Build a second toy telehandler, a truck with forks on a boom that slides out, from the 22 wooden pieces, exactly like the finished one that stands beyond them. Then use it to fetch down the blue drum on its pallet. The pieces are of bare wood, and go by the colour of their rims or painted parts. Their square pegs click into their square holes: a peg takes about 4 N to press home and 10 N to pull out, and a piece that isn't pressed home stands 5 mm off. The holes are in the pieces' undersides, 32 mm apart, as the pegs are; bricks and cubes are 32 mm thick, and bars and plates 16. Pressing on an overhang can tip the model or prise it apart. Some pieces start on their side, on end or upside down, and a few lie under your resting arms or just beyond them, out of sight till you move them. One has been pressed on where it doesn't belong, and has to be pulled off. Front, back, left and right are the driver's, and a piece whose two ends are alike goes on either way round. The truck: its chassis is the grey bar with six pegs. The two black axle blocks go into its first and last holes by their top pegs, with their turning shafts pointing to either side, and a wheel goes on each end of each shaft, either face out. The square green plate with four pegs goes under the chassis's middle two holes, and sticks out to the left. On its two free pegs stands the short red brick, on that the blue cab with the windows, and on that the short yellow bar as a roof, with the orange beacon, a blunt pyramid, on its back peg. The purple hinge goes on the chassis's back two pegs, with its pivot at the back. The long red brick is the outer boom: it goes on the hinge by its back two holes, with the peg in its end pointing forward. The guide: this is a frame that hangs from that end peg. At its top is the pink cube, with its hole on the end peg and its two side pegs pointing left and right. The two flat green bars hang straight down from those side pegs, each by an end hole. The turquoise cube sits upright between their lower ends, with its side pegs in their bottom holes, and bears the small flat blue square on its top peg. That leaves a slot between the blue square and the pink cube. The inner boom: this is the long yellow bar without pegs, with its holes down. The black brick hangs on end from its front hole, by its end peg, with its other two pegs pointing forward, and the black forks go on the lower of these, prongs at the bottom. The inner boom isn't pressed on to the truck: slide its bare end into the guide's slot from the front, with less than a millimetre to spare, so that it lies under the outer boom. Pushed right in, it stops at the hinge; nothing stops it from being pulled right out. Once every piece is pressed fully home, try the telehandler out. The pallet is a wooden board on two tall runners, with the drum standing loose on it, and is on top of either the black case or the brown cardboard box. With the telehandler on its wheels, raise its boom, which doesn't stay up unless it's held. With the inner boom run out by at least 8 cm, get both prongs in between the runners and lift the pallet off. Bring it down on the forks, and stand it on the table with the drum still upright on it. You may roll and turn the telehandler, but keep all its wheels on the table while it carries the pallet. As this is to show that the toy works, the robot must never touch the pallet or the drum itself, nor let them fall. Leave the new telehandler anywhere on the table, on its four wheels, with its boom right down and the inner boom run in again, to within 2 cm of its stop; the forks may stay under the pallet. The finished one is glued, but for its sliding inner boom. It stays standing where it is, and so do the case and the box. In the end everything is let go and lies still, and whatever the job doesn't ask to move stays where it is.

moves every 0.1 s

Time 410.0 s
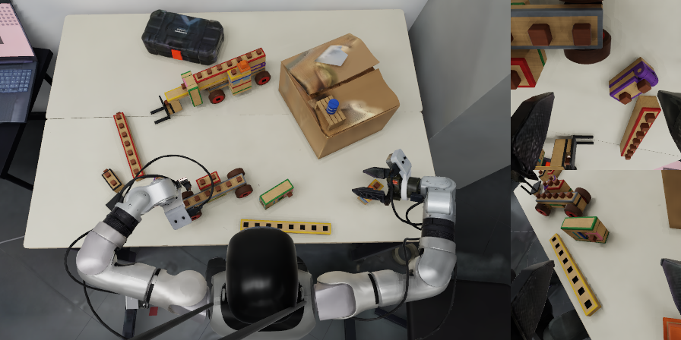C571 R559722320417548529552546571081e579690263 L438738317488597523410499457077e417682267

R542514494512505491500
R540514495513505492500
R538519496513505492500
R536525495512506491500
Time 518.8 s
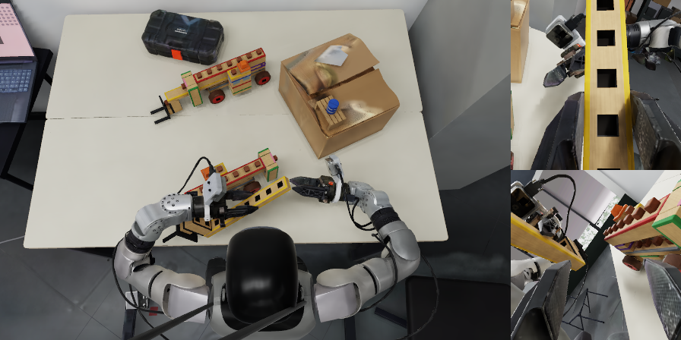C571 R516725319402487511496582557055e573707274 L494705303598516512517468407031e422716268

R490466498491496519500 L494473520490488481490
R493477498494497513500 L496477522490488482490
R496486499498498507500 L498480523491488482490
R498493500501499503500e497511498 L500485524490488483490
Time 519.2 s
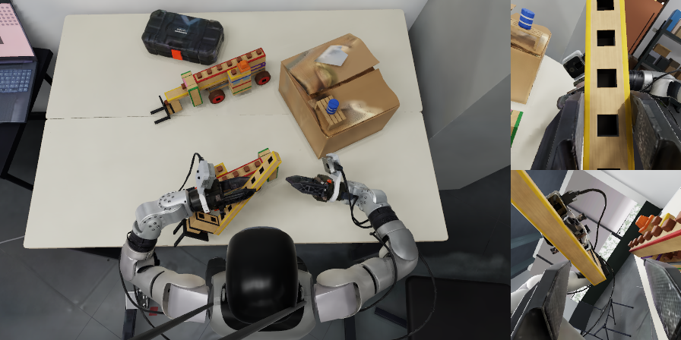C571 R514718318404473510481585549055e572708274 L493697312596496529523451416031e424721268

R498494500e496513497 L502490524489487483490
R499497501 L504495525489487484490
R500497501 L506497525489487484490
L508501525490488485490
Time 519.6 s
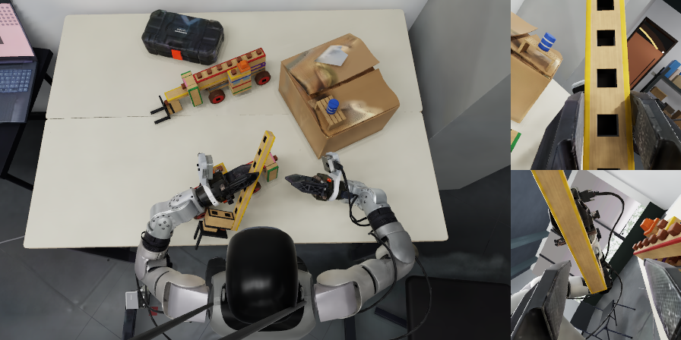C571 R513717318405472510480584550055e572710274 L495696320588482545523435427031e431728267

L510506526489487486490
L513512526489486487490
Re496510497 L516513524490487488490e539522497
Re496511497 L512509516494491493490e530514498
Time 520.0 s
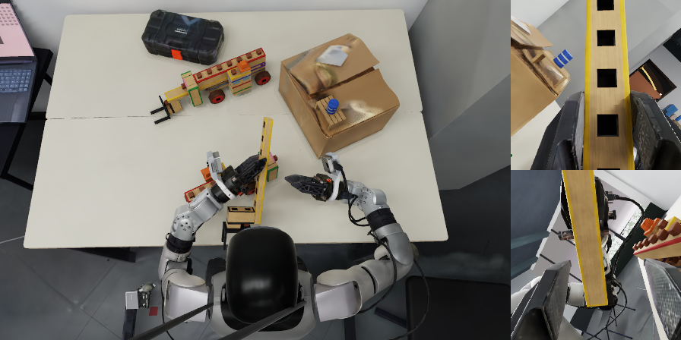C571 R513717318405471510480584551055e571712273 L499699328577475559521423440031e441735267

L512508511496494497490
R501498501 L513508507497496498490
L515507505497497497490
L514506503498498497490
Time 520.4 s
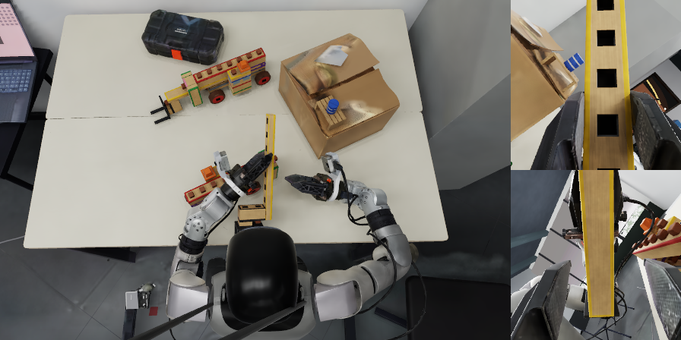C571 R513717318405472509480584551055e571713273 L502703333570475567522419446031e449737266

L512504502
Re496508498 L511503501499499498490
Re496508498 L511501500
L511500500500500498490
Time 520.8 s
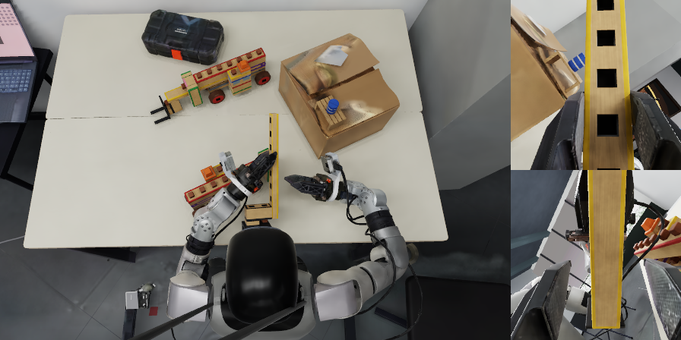C571 R513717318405471509480584551055e570715272 L505705334568476569522417449031e452738265

L511501500500500498490
L510499499
L507498498
L505497497
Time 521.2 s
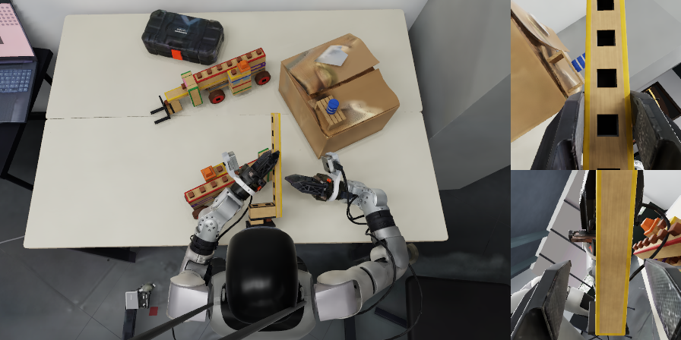C571 R513717318405472509480584551055e570715272 L506706335567476570522416450031e454739265

L505495496
L505495496
L505495496
L504495496
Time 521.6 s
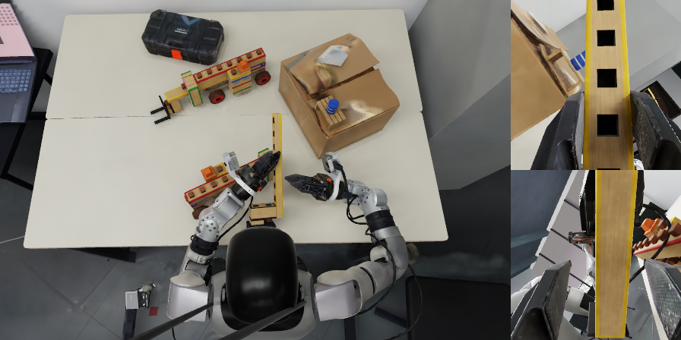C571 R513716318405471509480584551055e570715272 L507706335567475570521416450031e454739265

L503495497
L502496498
L501498499
hold
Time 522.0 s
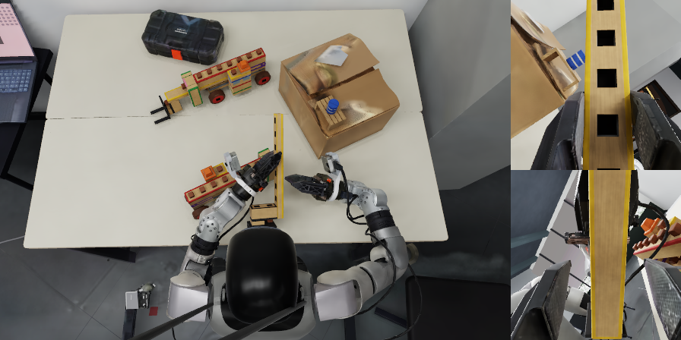C571 R513717318405471509480584551055e570715272 L508705334568474569521417449031e454739265

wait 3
R492499501
R486497502
R483494501500500500500
R489492501
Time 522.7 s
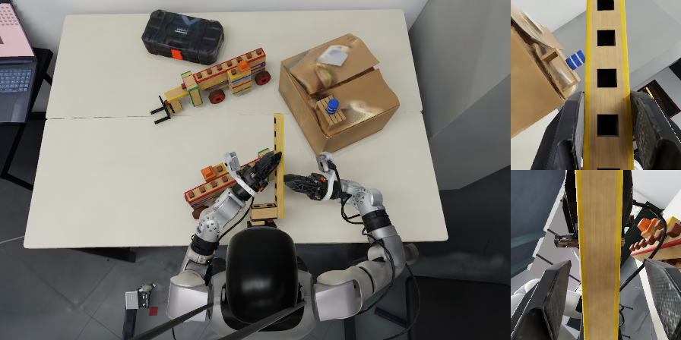C571 R509717319404473510482585550055e569716273 L508705334568474569521417448031e454739265

R490492501
R491493501
R490492500e493509502
R491493500e492509502
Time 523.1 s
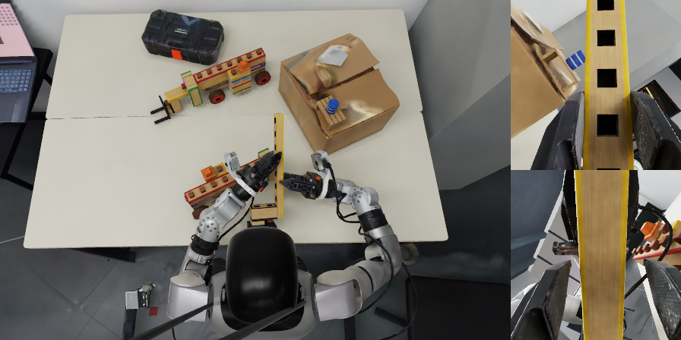C571 R506716319404473511481585550055e568717273 L508705334568474569521417448031e454739265

R492494500
R492496500
R493496499
R495495499
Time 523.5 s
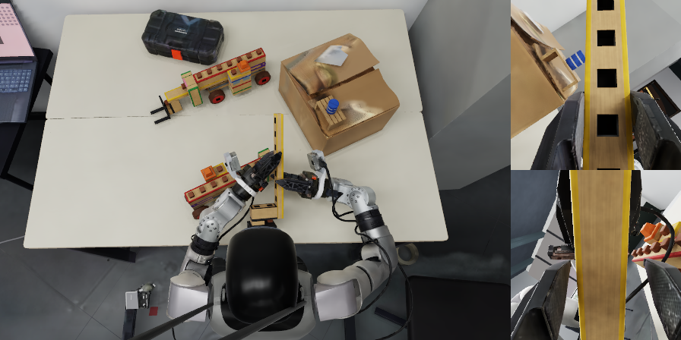C571 R504716320404474511483585550055e566719274 L508705334568474569521417448031e454739265

R498495499
R498495499501499502460
R499495499501499502460
R499495499501499501460
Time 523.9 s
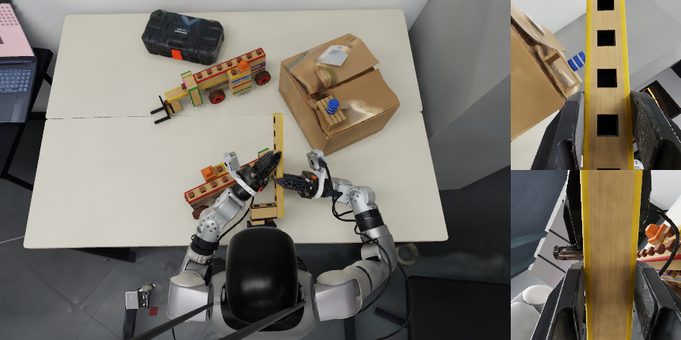C571 R504714319404472510481584551031e566719274 L507705334567475569522417448031e454739265

R499499500500499500469
R499499500500499500469
R499500500500500500469
L502500499
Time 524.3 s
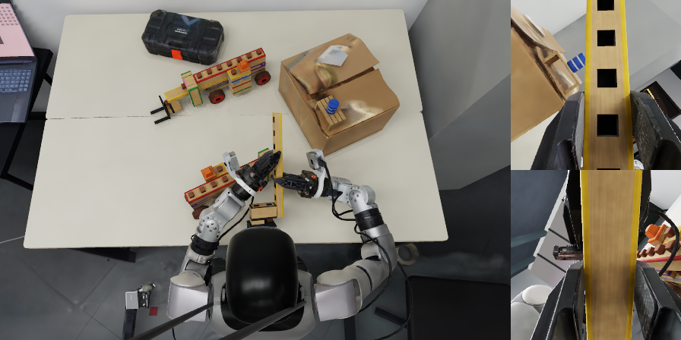C571 R504714320404473510481584551031e566719274 L507705335567474570522417448031e454739265

hold
hold
hold
L501500499499500500516
L501500499499500500516
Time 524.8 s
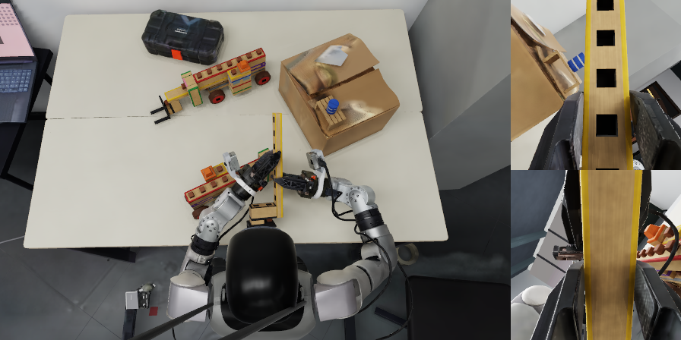C571 R503715320404473510482584551031e566719274 L508705334568474569521417449038e454739265

L500500500500500500513
L496501503
L496501503
L497501503
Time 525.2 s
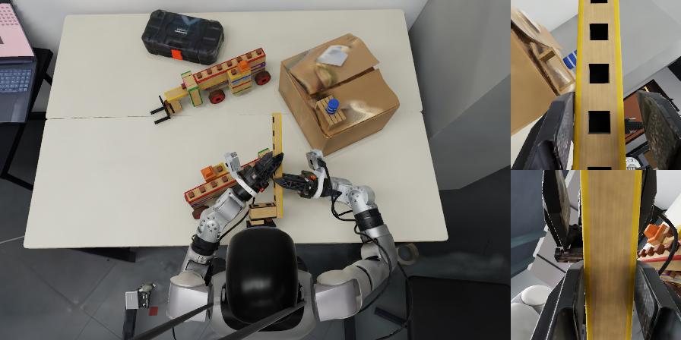C571 R503714319404473510481584551031e566719274 L508704334568474568520417448045e454739266

L498502502
R509501505503507500490 L490497508
R517503510506514500490 L482492513500498501500
R523505513508519499490 L482492512500501504500
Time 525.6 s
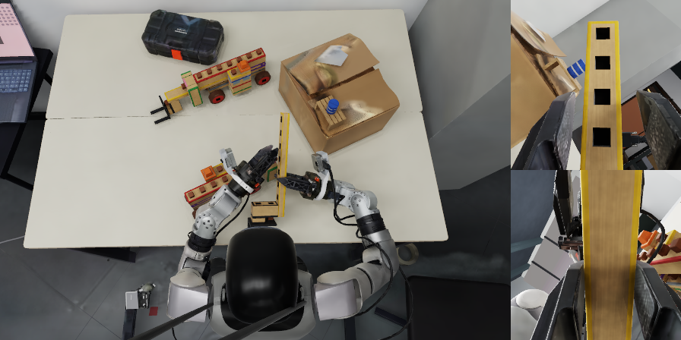C571 R507716321406471518485583554031e567720270 L504703337567474570523418448045e452737268

R525505514510520497490 L485496509500504508500
R528505512510520496490 L490502506500507514500
R530506510511520494490 L492505504500509517500
R532506507511519493490 L494507502500509518500
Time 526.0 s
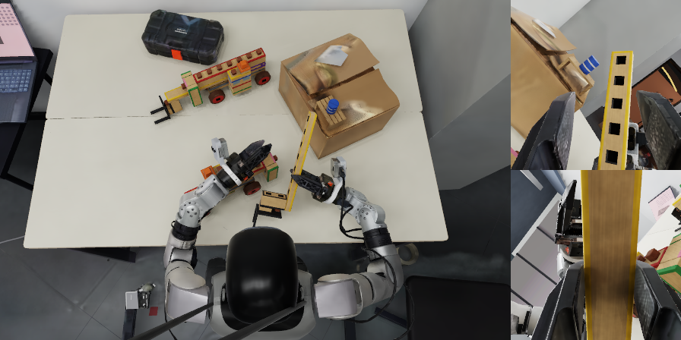C571 R517719324412472537503577564031e569722262 L500703339576487564533424445045e444732274

R534505504511518491490 L494508501500509518500
R537503500511517489490 L495508500501509518500
R540502497511515487490e507495475 L495507499501509519500
R527500497508509490490e504497484 L497505499500506512500
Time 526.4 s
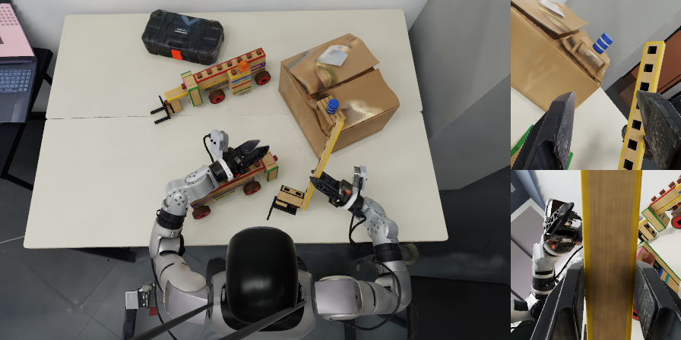C571 R528721324417476550522569569031e572720254 L499706339582503557544433440045e437725279

R515495498502498494490 L497506499499506512500e499489511
R507491497497488497490 L497506499500507514500e500486513
R502489498492484501490 L495506500501508519536
R497488498489483505490 L493510500501507521536
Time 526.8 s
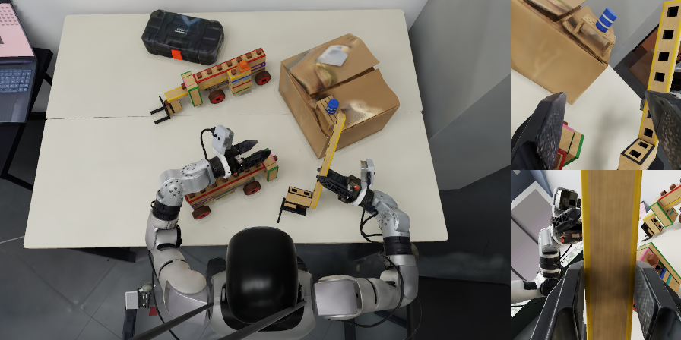C571 R531716324411480540516568572031e574716259 L498708338586520547550443434067e436718284

R493486497488483507490 L495512499501507521522
R493484497487483507490 L496513499501508520505
R494481495486483507490 L496513500501508520500
R495479494486484507490 L495513500501507520500
